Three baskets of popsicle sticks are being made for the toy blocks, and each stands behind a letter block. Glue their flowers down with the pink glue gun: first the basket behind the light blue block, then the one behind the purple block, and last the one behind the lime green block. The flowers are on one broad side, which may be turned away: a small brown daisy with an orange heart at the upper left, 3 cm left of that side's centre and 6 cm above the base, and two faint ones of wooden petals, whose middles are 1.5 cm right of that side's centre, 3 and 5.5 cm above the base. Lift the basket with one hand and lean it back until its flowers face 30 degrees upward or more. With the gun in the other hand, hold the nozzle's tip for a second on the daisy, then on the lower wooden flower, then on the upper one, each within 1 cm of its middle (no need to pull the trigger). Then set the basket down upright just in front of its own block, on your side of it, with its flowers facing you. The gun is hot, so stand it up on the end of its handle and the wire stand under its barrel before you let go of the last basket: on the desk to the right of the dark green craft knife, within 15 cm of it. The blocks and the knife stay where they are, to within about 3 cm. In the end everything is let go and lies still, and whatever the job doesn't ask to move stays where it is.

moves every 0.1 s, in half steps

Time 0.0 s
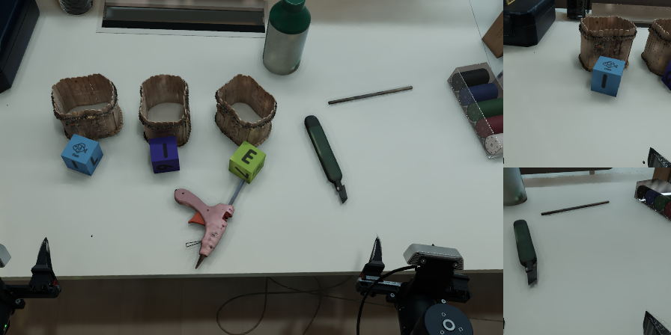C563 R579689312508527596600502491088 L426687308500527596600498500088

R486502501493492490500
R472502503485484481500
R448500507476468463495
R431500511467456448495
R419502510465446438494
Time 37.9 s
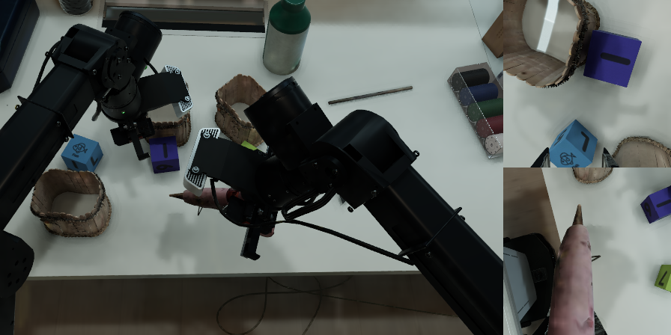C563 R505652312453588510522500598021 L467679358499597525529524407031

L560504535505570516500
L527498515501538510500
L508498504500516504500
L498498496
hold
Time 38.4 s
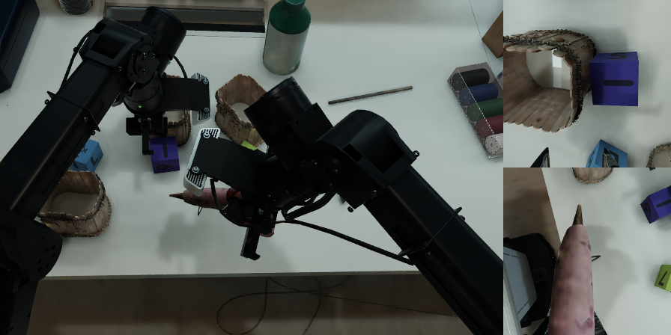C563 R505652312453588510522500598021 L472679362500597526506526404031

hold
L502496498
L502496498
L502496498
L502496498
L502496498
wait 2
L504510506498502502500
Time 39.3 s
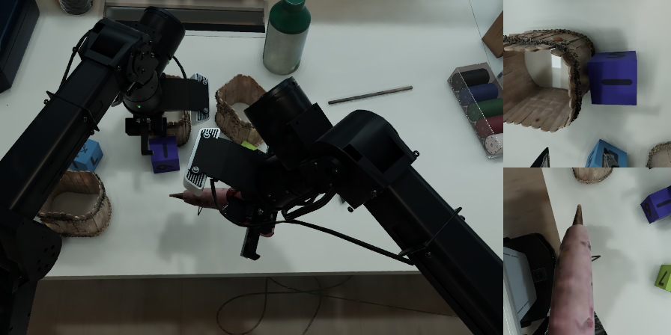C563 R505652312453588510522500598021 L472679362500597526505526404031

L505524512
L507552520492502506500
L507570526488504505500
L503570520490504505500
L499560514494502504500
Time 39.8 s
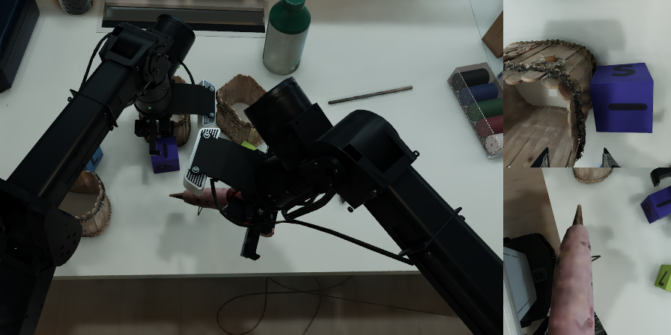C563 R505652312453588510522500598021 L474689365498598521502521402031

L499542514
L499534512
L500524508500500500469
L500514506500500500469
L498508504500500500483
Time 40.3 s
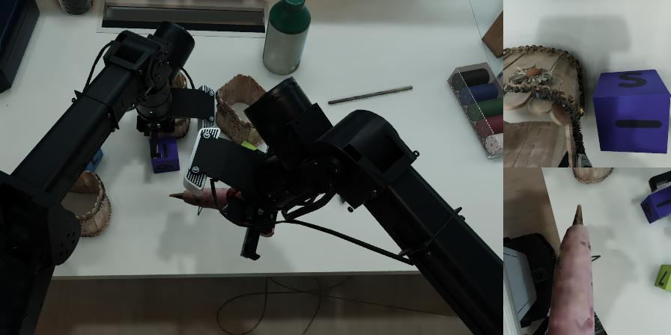C563 R505652312453588510522500598021 L474694367498598521502521402004

L498508504
L498508502
L498506504
L498504504
L500504502
L500504502
L500504502
L500504502
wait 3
L500486500504498498498
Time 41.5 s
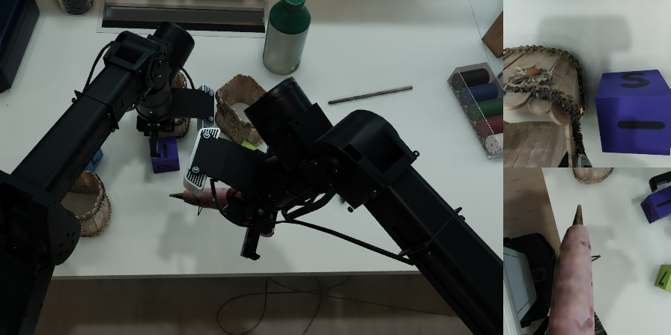C563 R505652312453588510522500598021 L474694367498598521502521402004

L500468500506500498498
L500432500514500495498
L498400498520500491498
L495398472511508485498
L493416446497516480498
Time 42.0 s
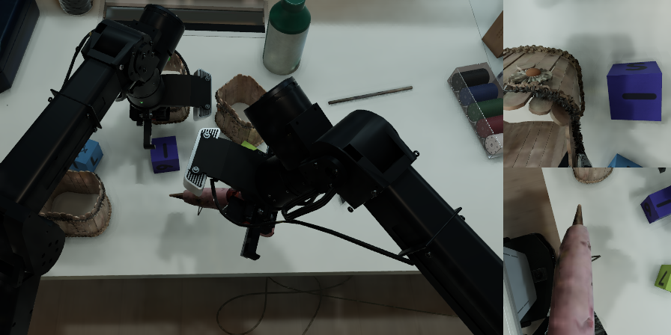C563 R505652312453588510522500598021 L473680365506596528501528404004

L491452403477530473498
L484472375464538466498
L485478363462540456498
L489478361466538450498
R499500520 L493476363473532445498
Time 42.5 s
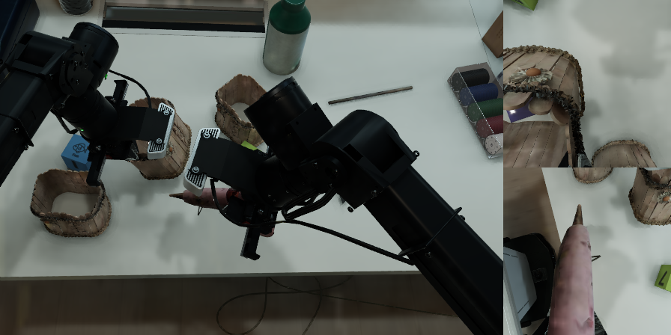C563 R505652312453588510522500598021 L467676337538592497482504402004

R498500540 L495474366477528439498
R497500552 L501474394485520447498
R496502548 L504476422492514458498
R495502526 L506480458497508476498
R496502506 L509480480499504486498
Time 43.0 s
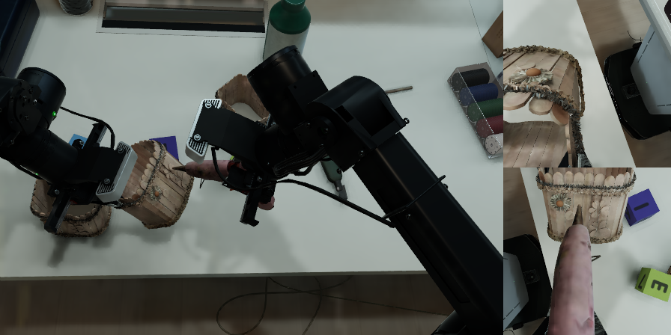C563 R505652322453588511523499597021 L465674319561578484473502404004

R496500498 L508484490498502492498
R496498498 L508484490498502492498
R496500498 L508484492498502492498
L508484490498500492498
L506488492
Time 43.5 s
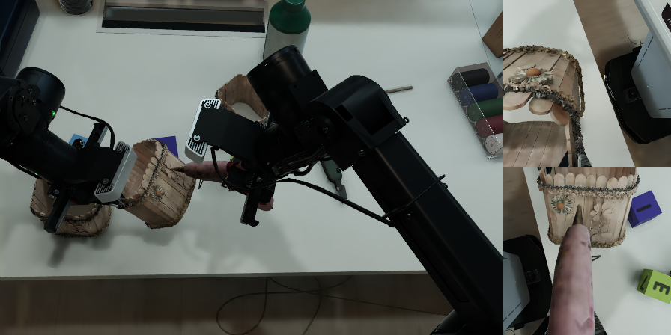C563 R505652322453588510522500598021 L466673319563576484472503404004

L504492496
hold
hold
hold
hold
R496506496498500496490
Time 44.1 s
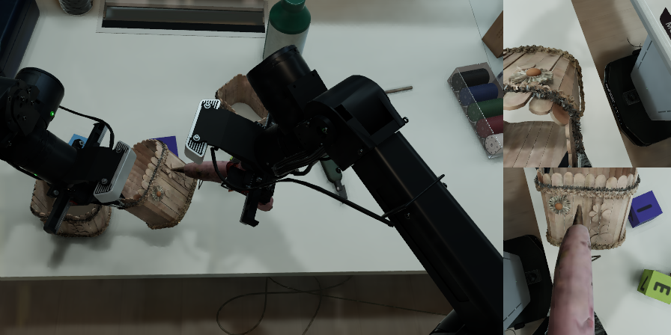C563 R505652321453588510522501598021 L466672318564575484472503404004

R492512494496500494490
R489522487495502488490
R489528485495504482490
R491526484495504482490
R495524486497504484490
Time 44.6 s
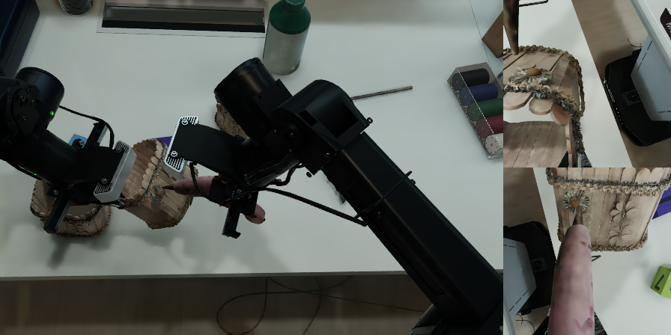C563 R501657318461592505520503598021 L466672319564575484472503404004

R494518494499504488490
R494514498498504492490
R494512502500504494490
R494508504
R494506506
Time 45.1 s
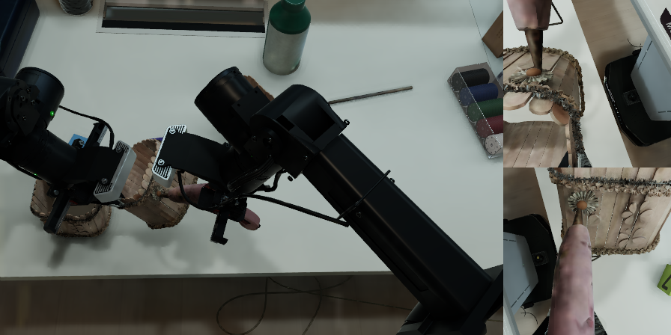C563 R499660317466594504521503598021 L466672319564575484472503404004

R496504506
R498504506
R498502506
R498502506
R498502506
R498502506
R498502506
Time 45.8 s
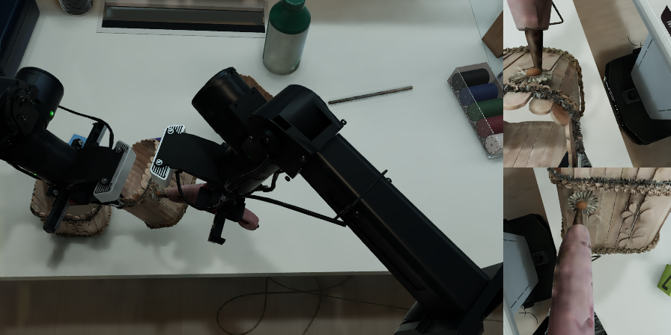C563 R499661317466594505522503598021 L466672319563576484473503404004

R500502506
R500500504
R500500504
R500500504 L502498496
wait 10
R514486497
R530470494
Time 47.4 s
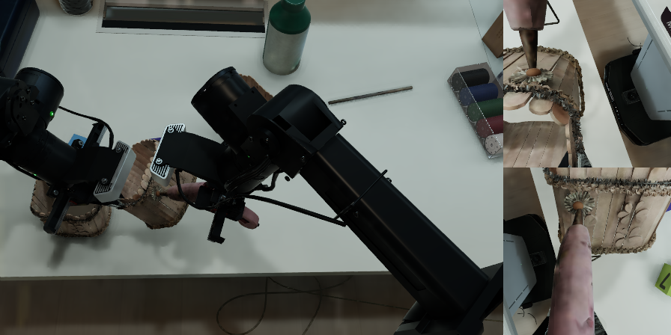C563 R499660317466594506523502597021 L466672318565575484473503404004

R540478500
R544492508 L494506502
R541512514 L486512507501500510498
R535520516496496500490 L486514509503498510498
R525518513496494502490 L488512507501498510498
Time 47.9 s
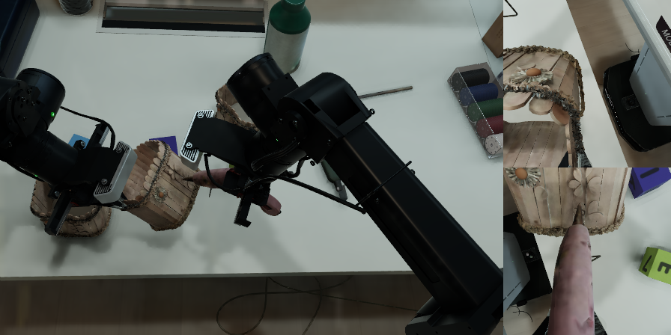C563 R508662324467594508525501597021 L467671318565574483472503404004

R519516511496494502490 L492510508502500506498
R510514503496494502490 L496504504
R502514496496494502490 L498502504
R495510490494494502490
R491506488494496500490
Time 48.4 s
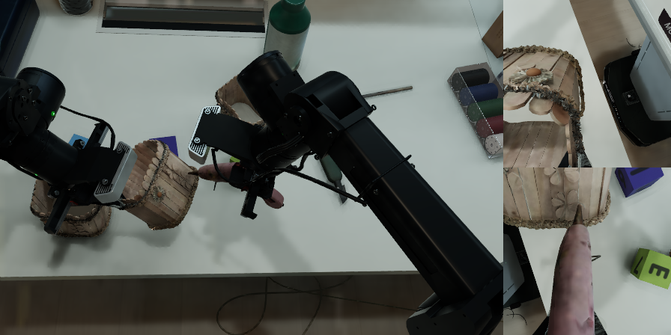C563 R509665328466594508524500597021 L467672318564575483472503404004

R491506486494496500490
R491502486496496500490
R493502488
R493502488494498500490
R497500486494496500490 L504498498
